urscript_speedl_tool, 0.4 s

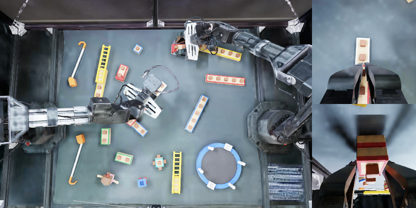R 75 830 324, -50 87 1, 0 1 -100, 31. L -18 783 127, 38 83 41, 78 -4 -63, 0. Camera 853, -1 99 11, 100 1 0

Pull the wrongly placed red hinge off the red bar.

speedl(in_tool([0.000, -0.001, 0.000, 0.00, 0.00, 0.01]), a=5) # right
rq_move(255) # right
speedl(in_tool([0.000, 0.000, 0.000, 0.00, 0.00, 0.00]), a=5) # left
rq_move(255) # left
